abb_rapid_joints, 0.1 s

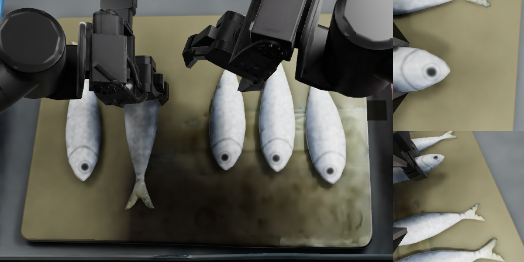R joints -74 -28 83 -95 -163 7 -65, 455 46 948, 9 39 -92, -29 -87 -40, 75. L joints -68 44 -84 -88 143 39 69, 454 177 848, 9 0 -100, 5 -100 0, 52. Camera 153 -2 1624, 30 11 -95, 3 -99 -10
T_ROB_R: MoveAbsJ [-73.5,-28.4,82.9,-95.3,-163.1,6.5,-64.9], vmax, fine, tool0;
T_ROB_R: g_MoveTo 74.8;
T_ROB_L: MoveAbsJ [-68.1,44.4,-83.5,-88.0,143.0,39.4,69.4], vmax, fine, tool0;
T_ROB_L: g_MoveTo 52.5;

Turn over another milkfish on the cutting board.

T_ROB_R: MoveAbsJ [-71.6,-28.9,80.6,-95.4,-162.6,7.1,-65.1], vmax, fine, tool0;
T_ROB_L: MoveAbsJ [-69.4,45.2,-82.9,-89.1,144.6,39.7,71.0], vmax, fine, tool0;
T_ROB_L: g_MoveTo 45.9;
